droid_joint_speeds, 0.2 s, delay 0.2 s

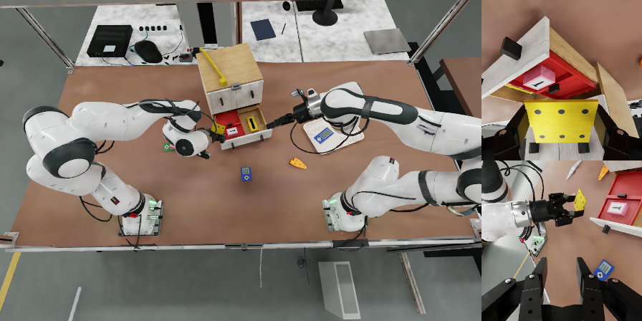R joints 59 -39 -14 -157 63 145 -35, 260 -127 364, -5 83 -55, 53 -44 -72, 40. L joints -43 -6 -8 -149 92 162 68, 340 129 182, 63 -24 -74, 40 92 5, 72. Camera -274 -8 1192, 41 1 -91, -1 -100 -2

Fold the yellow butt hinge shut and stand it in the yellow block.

[0.03, 0.08, 0.00, 0.03, 0.04, 0.01, -0.03, 0.55, -0.09, 0.05, -0.12, 0.16, 0.26, -0.03, 0.05, 0.63]
